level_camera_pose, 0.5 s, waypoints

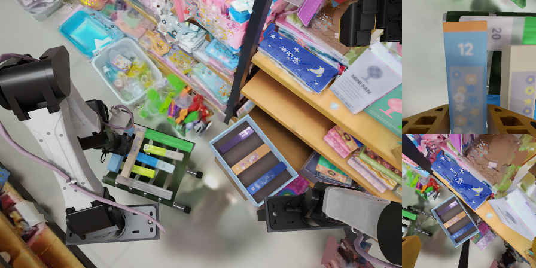R 289 396 293, -1 89 45, 100 -1 4, 94. L -256 897 237, 5 98 20, 96 1 -29, 28. Camera 704, 0 96 28, 100 0 0
R572599323499589545600499504094 L436724309505598520596501471028

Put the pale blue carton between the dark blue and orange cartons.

L436716312504597524596503471023
